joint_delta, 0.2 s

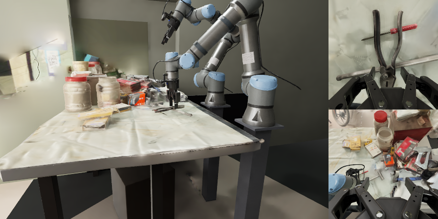R joints -72 -54 -111 -76 82 15, 380 -291 424, 50 0 -87, -1 -100 -1, 88. L joints -114 -102 -123 -47 89 -35, 361 -79 32, -5 -1 -100, 19 -98 0, 67. Camera 652 994 289, -20 -95 -24, -98 21 0

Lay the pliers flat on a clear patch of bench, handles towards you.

L501500499500500501460
